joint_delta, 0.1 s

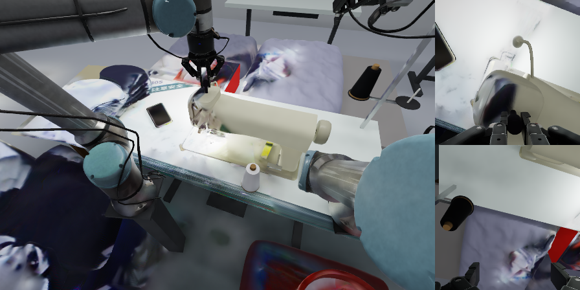R joints 76 -127 112 -103 -83 -12, 369 -286 430, 49 1 -87, -1 100 0, 88. L joints 31 -108 113 -95 -90 116, 304 129 274, 0 0 -100, 10 -100 0, 20. Camera -269 11 664, 62 10 -78, 10 -99 -5

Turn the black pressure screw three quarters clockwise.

L500499501501499873480
